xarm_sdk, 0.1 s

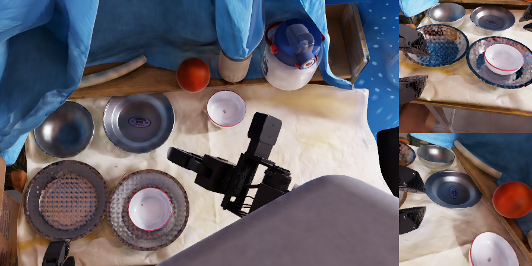R 401 7 61, 64 47 -61, -19 -68 -71, 21. L 263 246 73, 61 -13 -78, -77 11 -62, 31. Camera 139 28 887, 33 -9 -94, -26 -97 0
right.set_servo_cartesian([401.2, 7.5, 61.0, -130.7, -20.0, -37.2])
right.set_gripper_position(194)
left.set_servo_cartesian([263.2, 246.0, 72.9, -141.3, -1.9, -99.3])
left.set_gripper_position(287)

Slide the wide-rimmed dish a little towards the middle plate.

right.set_servo_cartesian([408.7, 2.7, 55.5, -127.9, -16.7, -41.7])
right.set_gripper_position(203)
left.set_servo_cartesian([263.0, 246.2, 72.8, -141.4, -1.9, -99.3])
left.set_gripper_position(278)
